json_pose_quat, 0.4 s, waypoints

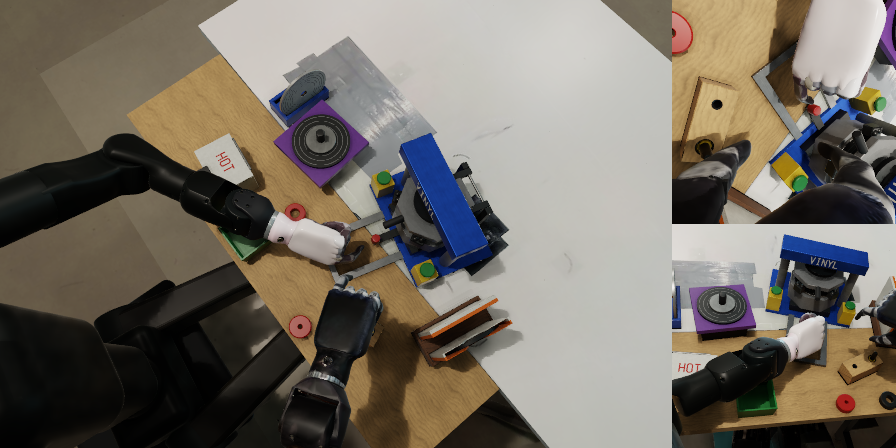R 456 -112 164, 30 37 -88, 58 66 48, 47, tips -19 76 183, -19 138 191, -27 87 128, -44 92 126, -64 97 121. L 532 -11 45, 83 2 -55, 8 -99 9, 42, tips -2 96 165, -4 160 169, 13 111 115, 30 104 112, 46 110 111. Camera 399 -187 917, 13 24 -96, 85 -52 -1
{"right": {"position": [0.456, -0.112, 0.164], "rotation": [0.077, 0.339, 0.908, 0.234], "gripper": 0.047, "thumb": [-0.019, 0.076, 0.183], "index": [-0.019, 0.138, 0.191], "middle": [-0.027, 0.087, 0.128], "ring": [-0.044, 0.092, 0.126], "little": [-0.064, 0.097, 0.121]}, "left": {"position": [0.532, -0.011, 0.045], "rotation": [0.021, 0.880, 0.058, 0.471], "gripper": 0.042, "thumb": [-0.002, 0.096, 0.165], "index": [-0.004, 0.160, 0.169], "middle": [0.013, 0.111, 0.115], "ring": [0.030, 0.104, 0.112], "little": [0.046, 0.110, 0.111]}}

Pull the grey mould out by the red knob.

{"right": {"position": [0.452, -0.089, 0.171], "rotation": [0.124, 0.258, 0.945, 0.160], "gripper": 0.035, "thumb": [-0.019, 0.079, 0.182], "index": [-0.020, 0.134, 0.191]}, "left": {"position": [0.550, -0.038, 0.041], "rotation": [0.000, 0.866, 0.007, 0.499], "gripper": 0.036, "thumb": [-0.002, 0.097, 0.164], "index": [-0.004, 0.159, 0.169]}}
